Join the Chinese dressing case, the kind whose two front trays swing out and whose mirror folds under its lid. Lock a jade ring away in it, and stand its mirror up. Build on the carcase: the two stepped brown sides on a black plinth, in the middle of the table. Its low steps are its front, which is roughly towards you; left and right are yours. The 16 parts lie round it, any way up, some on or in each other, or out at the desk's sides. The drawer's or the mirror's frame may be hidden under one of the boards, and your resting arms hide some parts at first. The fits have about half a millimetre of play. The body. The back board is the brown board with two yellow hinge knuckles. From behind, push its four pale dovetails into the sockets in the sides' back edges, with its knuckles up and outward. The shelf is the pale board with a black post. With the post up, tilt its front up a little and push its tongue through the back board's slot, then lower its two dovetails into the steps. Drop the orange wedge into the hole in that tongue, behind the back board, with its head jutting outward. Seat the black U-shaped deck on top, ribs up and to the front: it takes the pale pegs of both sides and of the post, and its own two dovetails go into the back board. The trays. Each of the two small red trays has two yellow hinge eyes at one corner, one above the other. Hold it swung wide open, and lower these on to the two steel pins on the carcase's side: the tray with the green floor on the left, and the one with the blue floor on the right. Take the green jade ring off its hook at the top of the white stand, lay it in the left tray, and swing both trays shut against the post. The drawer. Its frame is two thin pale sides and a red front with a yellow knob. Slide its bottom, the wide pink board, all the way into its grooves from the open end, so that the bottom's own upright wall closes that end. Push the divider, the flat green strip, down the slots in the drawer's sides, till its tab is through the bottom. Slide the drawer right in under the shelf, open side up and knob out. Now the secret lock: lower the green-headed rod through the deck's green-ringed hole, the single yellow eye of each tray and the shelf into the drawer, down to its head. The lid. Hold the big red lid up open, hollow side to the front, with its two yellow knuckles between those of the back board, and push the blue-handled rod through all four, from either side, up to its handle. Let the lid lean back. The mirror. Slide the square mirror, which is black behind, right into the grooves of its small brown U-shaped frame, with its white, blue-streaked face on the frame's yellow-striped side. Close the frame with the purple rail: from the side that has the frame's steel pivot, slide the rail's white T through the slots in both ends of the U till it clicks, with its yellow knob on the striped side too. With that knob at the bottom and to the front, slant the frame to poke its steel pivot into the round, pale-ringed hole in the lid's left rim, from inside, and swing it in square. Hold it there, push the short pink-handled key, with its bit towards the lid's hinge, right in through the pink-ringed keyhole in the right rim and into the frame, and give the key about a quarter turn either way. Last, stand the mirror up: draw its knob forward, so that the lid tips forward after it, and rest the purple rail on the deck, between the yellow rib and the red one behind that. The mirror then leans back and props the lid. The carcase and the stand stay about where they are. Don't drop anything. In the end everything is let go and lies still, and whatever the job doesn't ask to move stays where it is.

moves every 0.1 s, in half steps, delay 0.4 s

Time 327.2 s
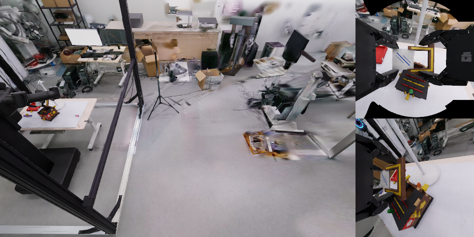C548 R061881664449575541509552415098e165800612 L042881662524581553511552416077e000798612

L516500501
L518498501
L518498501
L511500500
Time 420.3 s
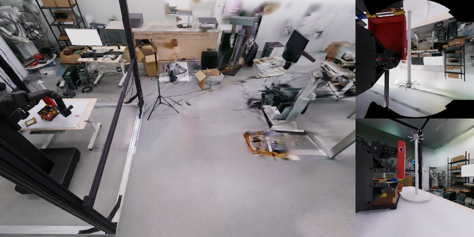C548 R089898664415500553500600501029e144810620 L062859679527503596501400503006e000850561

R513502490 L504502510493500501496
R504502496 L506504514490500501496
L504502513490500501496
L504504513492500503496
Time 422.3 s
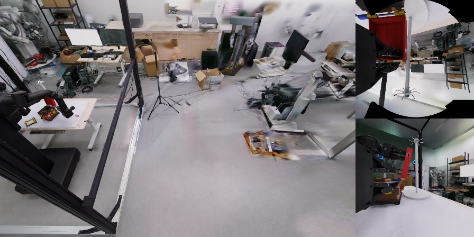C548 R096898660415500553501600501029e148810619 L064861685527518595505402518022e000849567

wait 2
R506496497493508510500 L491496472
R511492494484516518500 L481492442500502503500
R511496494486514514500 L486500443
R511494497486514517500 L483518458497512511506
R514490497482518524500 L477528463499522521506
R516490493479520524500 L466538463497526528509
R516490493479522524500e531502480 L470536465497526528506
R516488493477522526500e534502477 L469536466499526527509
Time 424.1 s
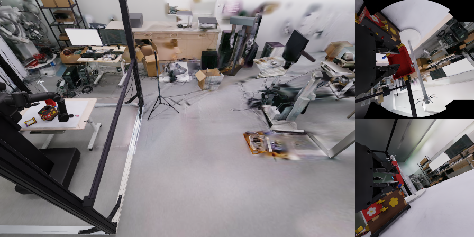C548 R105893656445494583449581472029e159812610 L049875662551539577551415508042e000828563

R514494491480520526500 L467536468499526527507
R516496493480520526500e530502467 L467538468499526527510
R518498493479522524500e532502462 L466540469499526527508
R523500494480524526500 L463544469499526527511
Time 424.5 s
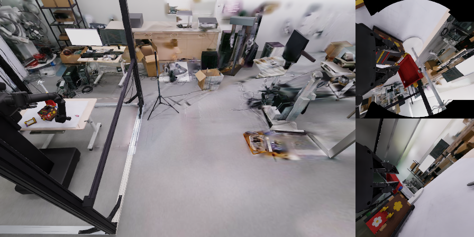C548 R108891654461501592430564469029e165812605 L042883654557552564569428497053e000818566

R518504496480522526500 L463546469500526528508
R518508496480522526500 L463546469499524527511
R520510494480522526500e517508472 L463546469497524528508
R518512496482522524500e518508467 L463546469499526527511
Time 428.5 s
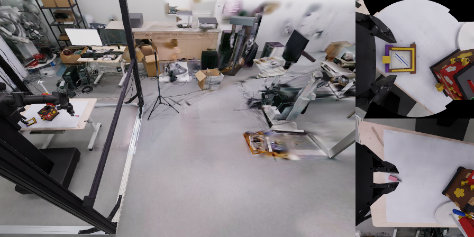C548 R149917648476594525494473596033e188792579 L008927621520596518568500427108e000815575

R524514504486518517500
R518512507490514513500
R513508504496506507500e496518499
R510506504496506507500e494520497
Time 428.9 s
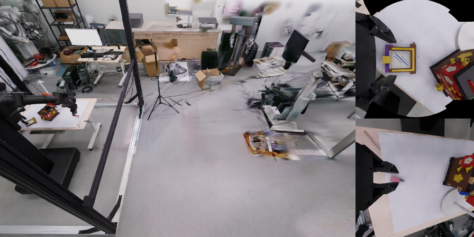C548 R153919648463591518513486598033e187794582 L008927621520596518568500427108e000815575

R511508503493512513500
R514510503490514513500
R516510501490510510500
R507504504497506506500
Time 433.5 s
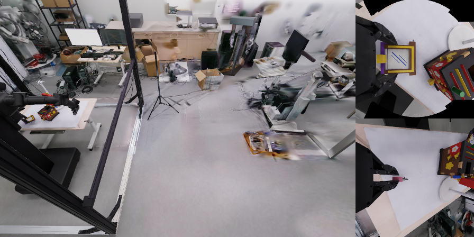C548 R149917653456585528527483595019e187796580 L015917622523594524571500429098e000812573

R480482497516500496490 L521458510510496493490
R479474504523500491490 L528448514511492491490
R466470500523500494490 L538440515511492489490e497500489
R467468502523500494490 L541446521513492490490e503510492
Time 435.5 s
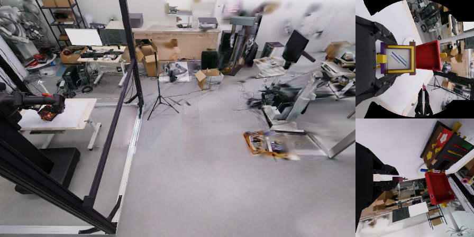C548 R122887660473545585514414550019e189796574 L057881648540568562585498447098e000829576

R479482501514500497490 L531488534507496496490
R470474504521500496490 L511494514
R463458509532500490490 L499498507
R452460503531500491490 L499498504
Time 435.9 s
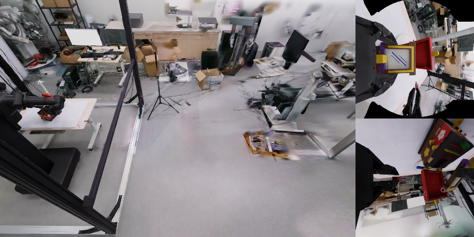C548 R117883660474535590510408539020e187801575 L065879656541562567587496451098e000834579

R460468500527500493490 L499496504
R467474502523500494490 L499496504
R484490501511500497490 L499498504
R487490501508500497490 L499498504
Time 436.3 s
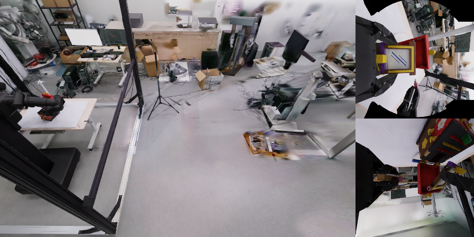C548 R111875662476518595505402520020e183808578 L067879657541562567587496451098e000836580

R487486501513500496490 L499496504
R484486501511500497490 L499496504
R489490500508500497490 L499498504
R490488501508500497490 L499498504
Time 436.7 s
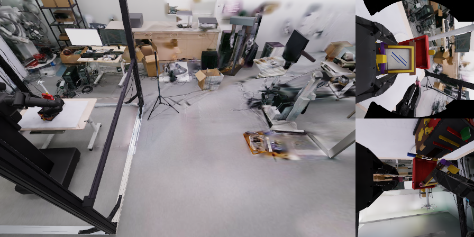C548 R106871662476508597502400509020e179814580 L067879657541562567587496451098e000836580

R490490501508500497490 L499496504
R490490501508500497490 L499496504
R492492500507500499490 L499498504
R497496500 L499498504
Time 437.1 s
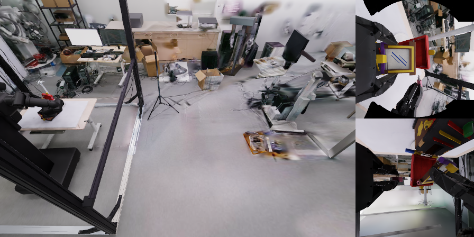C548 R103868663476501597500400501020e177817581 L067879657541562567587496451098e000836580

L499498504
L499496504
L499496504
L499498504
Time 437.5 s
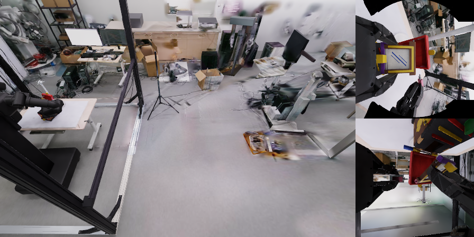C548 R102867663476497597499400497020e176818581 L067879657541562567587496451098e000836580

L499498504
L500498503
L500498503
L500498503
L500498503
L500498503
L500498503
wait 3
L503502514
L506504525
L507504530499500499490
L506502525
L504502521
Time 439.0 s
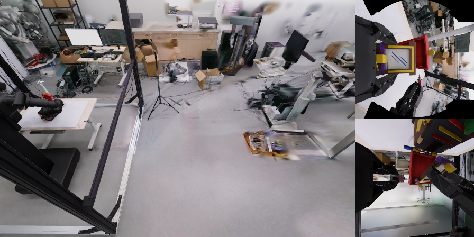C548 R102867663476497597499400497020e175818581 L067879658541561568587496451098e000836581

L503502511
L501502510
L503502511
L503502514
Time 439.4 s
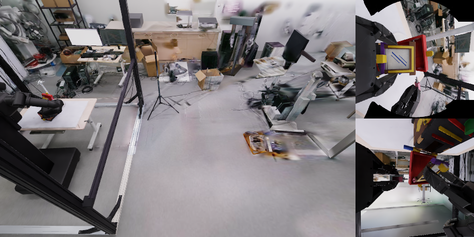C548 R102867663476497597499400497020e175818581 L068880664541561567587495451098e000836583

L503502514
L503502511
L501500507
hold
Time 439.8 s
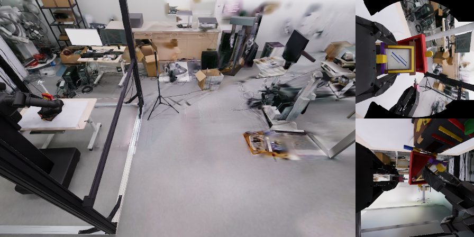C548 R102867663476497597499400497020e175818581 L069880666541562567587495451098e000837585

hold
hold
hold
hold
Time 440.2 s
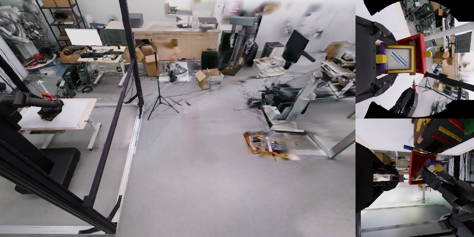C548 R102867663476497597499400497020e175818581 L069880667541562567587495451098e000837586

L496500501497500500490
L490502504
L486500509
L484502507
L489502506
L494502503
hold
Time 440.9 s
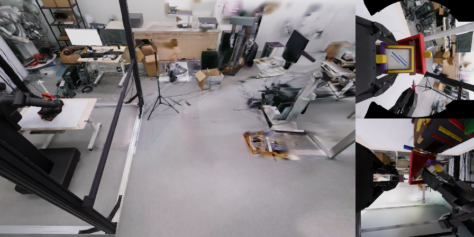C548 R102867663476497597499400497020e175818581 L068880667541562566587494451098e000836586

hold
hold
L500502506499492501490
L503502508500484503490
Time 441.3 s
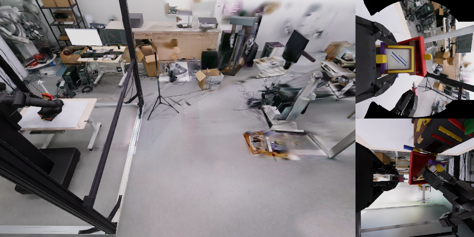C548 R102867663476497597499400497020e175818581 L067880668541562567588495452098e000837586

L507504507500486503490
L506504506500488503490
L504504504500488503490
L504504504500490503490
L504504504501490501490
L504504504501488501490
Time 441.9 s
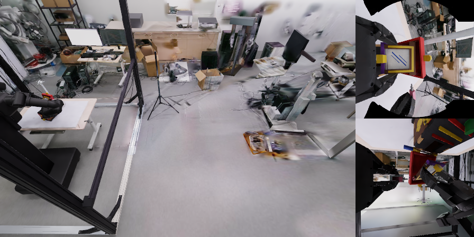C548 R102867663476497597499400497020e175818581 L068881670534563570591496460098e000839586

L504504504500488503490
L504502504500490503490
L500502492506494500490
L496500482508498497490
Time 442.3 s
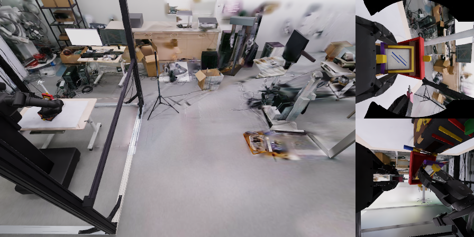C548 R102867663476497597499400497020e175818581 L069881671527563573594498467098e000841586

L496500476507500499490
L497500483
L499500484504500499490
L496500484506500497490
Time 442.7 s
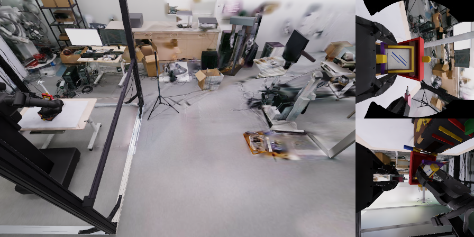C548 R102867663476497597499400497020e175818581 L069881670523561576596499472098e000842584

L497502480506500497490
L499502482507500499490
L500502486
L501502490
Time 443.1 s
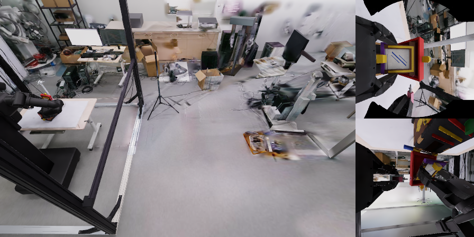C548 R102867663476497597499400497020e175818581 L068881667524557578596499472098e000843581

L500500494
L501500496
hold
hold
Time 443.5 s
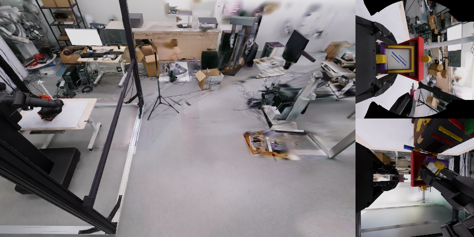C548 R102867663476497597499400497020e175819581 L068881666524555580596499472098e000843578

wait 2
R494500503
R489500506
R486500506497498500490
R484500507 L500502500499500501490
R484498507
R486500506 L503500500499498501490
R492500503
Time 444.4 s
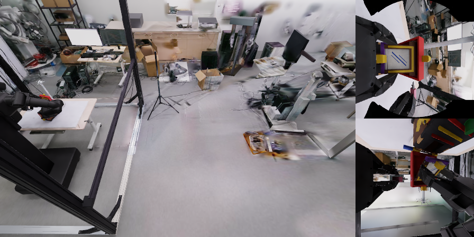C548 R100867664476498597499400497020e175819582 L068881665524555580596500472098e000843578

R496500501
hold
hold
hold
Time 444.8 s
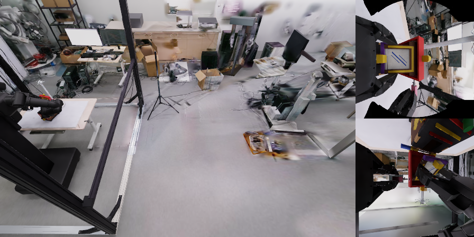C548 R099867664475498597499400498020e174820583 L068881665523555580596500472098e000843578

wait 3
R497500500 L499500501
R496500499
R492500500 L499502501
R487500501 L497502503
R486500503
R487500504
R493500501
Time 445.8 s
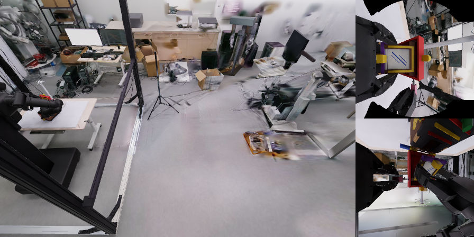C548 R098867665475498597499400498020e173820583 L068881665523555580596500473098e000843578

hold
hold
hold
R497500503500498500490
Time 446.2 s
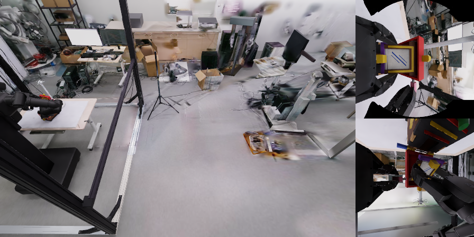C548 R095867665475498597499400498020e172821584 L068881665523555580596500473098e000843578

R496500504499496501490
R494500506
R493498504
R490500504
R489498503
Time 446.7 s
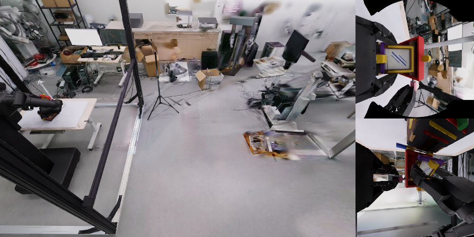C548 R094867665474498597499400498020e172822585 L068881665523555580596500473098e000843578

R492498500
R497500500
R497500500
hold
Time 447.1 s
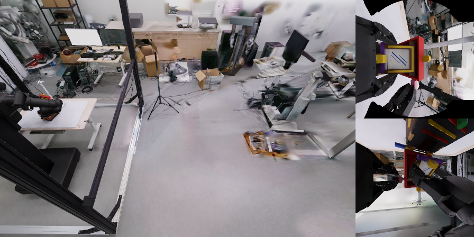C548 R093867666474499596499400498020e171822585 L068881665523555580596500473098e000843578

R494498500
R490498501
R489498503 L499500499
R489500503 L497500500
R493500501
R494500500
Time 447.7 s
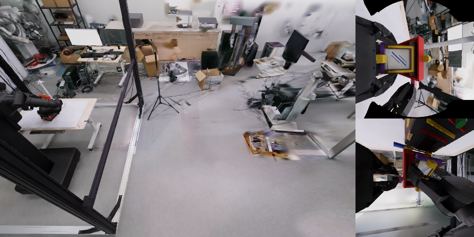C548 R092867666474499596499400498020e170822586 L068881665523555580596500473098e000843578

R496500499
R496500499
hold
hold
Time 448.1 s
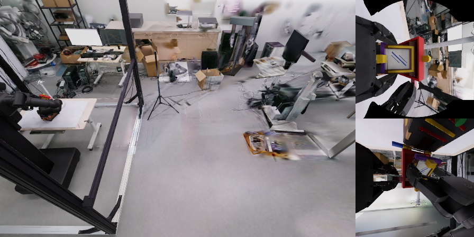C548 R091867667474498596499400498020e171822586 L067881666523555580596500473098e000843578

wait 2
R497500500484498504490
R497500500469498509490
R499496499463500511490
R500496500462500513490
R500496500460500511490
R500496500462500510490
R499496501463500511490
R500496503463500511490
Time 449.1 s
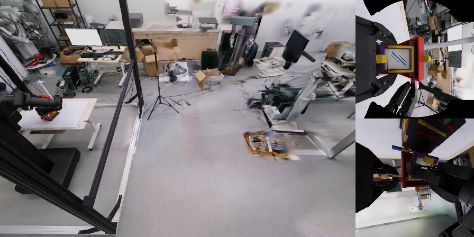C548 R091867667473520594506403522020e175816587 L067881666523555580596500473098e000843578

R500496503463500511490
R501494501463500511490
R501494501463500511490
R500494503463500511490
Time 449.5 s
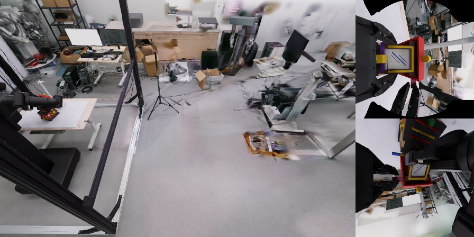C548 R091867667470543586513413548020e179808587 L067881666522555580596500473098e000843578

R501496504463500511490
R501496504463500511490e503486506
R501496504462502510490e500492508
R501496504463502511490
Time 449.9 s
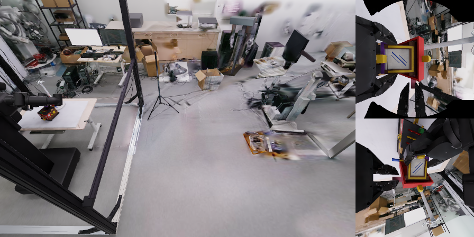C548 R091867667465564569520433572020e182802588 L067881666522555580596500473098e000843578

R501496504463500511490
R501496504463500511490
R501496504465502510490
R501498504465502510490
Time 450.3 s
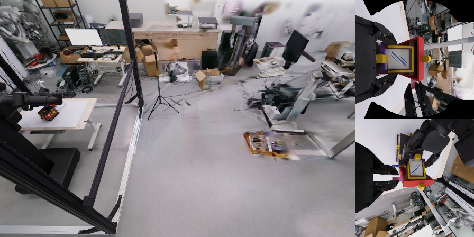C548 R091866667461576552524454586020e182799590 L067881666522555580596500473098e000843578

R500498506462502510490
R500498506462502510490
R500498506479502507490
R501498504
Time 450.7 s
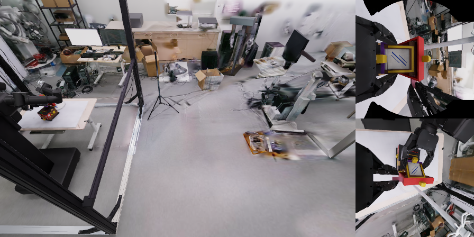C548 R091866667454584530527481594020e181797594 L067881666522555580596500473098e000843578

hold
hold
R501500501500500500517
R501500501500500500517
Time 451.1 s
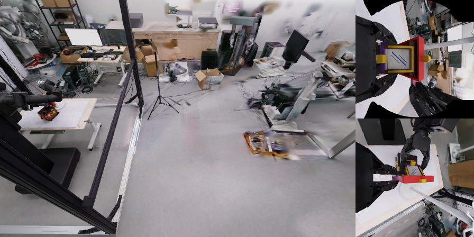C548 R091866667450585516528499596020e178797598 L067881666522555580596500473098e000843578

R501500501500500500514
R506502500500502497506
R506502503
R506500503
R507500501
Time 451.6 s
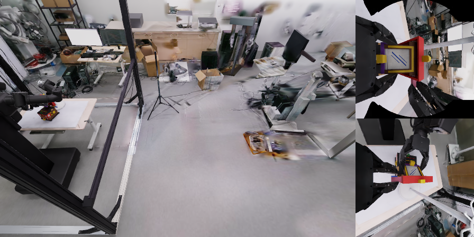C548 R090866667450585515527499596033e178797599 L067881666523555580596500473098e000843578

R507502501
R507502501
R508502500
R507502501
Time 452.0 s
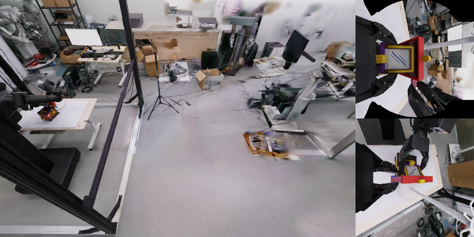C548 R090866667450585516527498596034e178797599 L067881666523555580596500473098e000843578

R507502501
R507502501
R507502501
R507502501
R507502501
R508502500
R507502501
R504500501
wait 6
R528488494507498501500
R554476486511498503500
R547486487508500500500
R531524489513500501500
R528552486520498503500
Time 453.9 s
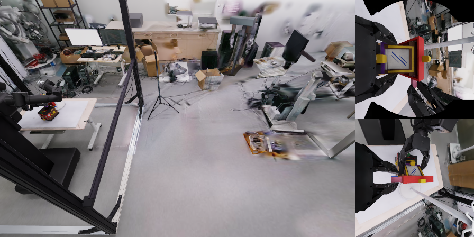C548 R092865667450585517527497596035e180796596 L067881666523555580596500473098e000843578

R538568473516498501500
R518572473514498503500
R506578480516498501500
R499586479513498501500
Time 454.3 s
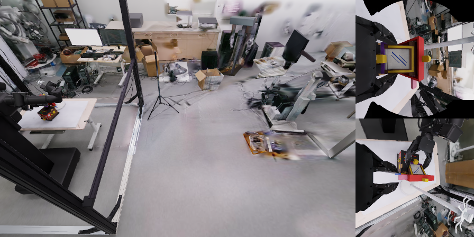C548 R100866667448581528527485595035e185792587 L067881666523555580596500473098e000843578

R499562482507500501500
R497560483507498501500
R494566489514498503500
R497584480514498503500
